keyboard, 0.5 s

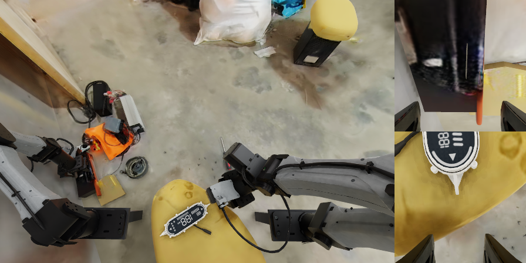R 80 603 25, -46 84 -28, -42 7 90, 42. L -585 875 151, 2 97 -23, 92 7 39, 66. Camera 997, 0 92 39, 100 0 0

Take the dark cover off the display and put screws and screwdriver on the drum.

R> d16 f1 w28 e9 l1 z4 L> d59 r8 w3
